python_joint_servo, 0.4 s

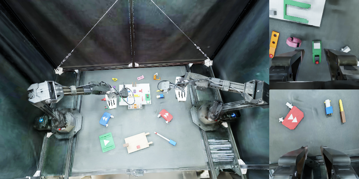R joints -27 -22 36 2 75 -19, 97 -264 152, 0 0 -100, 99 -12 -1, 26. L joints 21 7 29 0 55 9, 114 162 48, -1 0 -100, -98 -18 1, 39. Camera -269 8 1036, 44 -1 -90, -5 -100 -2
right.servo_j([-0.470, -0.387, 0.631, 0.027, 1.312, -0.335])
right.gripper.move(0.026)
left.servo_j([0.359, 0.127, 0.499, 0.000, 0.957, 0.154])
left.gripper.move(0.039)

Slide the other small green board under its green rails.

left.servo_j([0.342, 0.145, 0.516, 0.000, 0.923, 0.137])
left.gripper.move(0.040)
